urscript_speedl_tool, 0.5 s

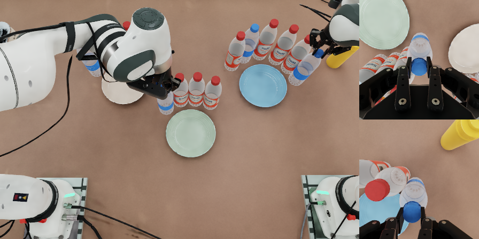R 482 831 519, 1 100 -2, 89 -2 -46, 30. L -76 831 387, 0 100 -2, -93 1 37, 30. Camera 1048, -2 95 31, 100 2 0

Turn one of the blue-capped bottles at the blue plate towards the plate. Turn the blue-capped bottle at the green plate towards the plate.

speedl(in_tool([0.000, 0.002, -0.012, 0.00, 0.00, 0.00]), a=5) # right
rq_move(255) # right
speedl(in_tool([0.000, 0.000, -0.012, 0.00, 0.00, 0.00]), a=5) # left
rq_move(255) # left
